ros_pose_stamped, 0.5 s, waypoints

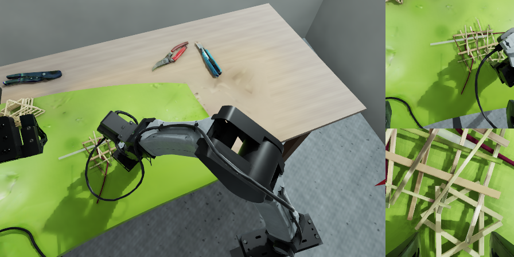R 344 110 29, 36 26 -90, 59 -81 1, 58. L 275 273 315, 46 0 -89, 0 -100 1, 98. Camera 0 8 717, 48 -13 -87, -26 -96 0
right_pose: {position: {x: 0.3437, y: 0.1100, z: 0.0290}, orientation: {x: -0.926, y: -0.304, z: -0.215, w: 0.067}}
right_gripper: {position: 0.0579}
left_pose: {position: {x: 0.2751, y: 0.2734, z: 0.3154}, orientation: {x: 0.972, y: 0.003, z: 0.237, w: 0.003}}
left_gripper: {position: 0.0982}

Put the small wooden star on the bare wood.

right_pose: {position: {x: 0.3362, y: 0.0998, z: 0.0164}, orientation: {x: -0.931, y: -0.301, z: -0.196, w: 0.060}}
right_gripper: {position: 0.0567}
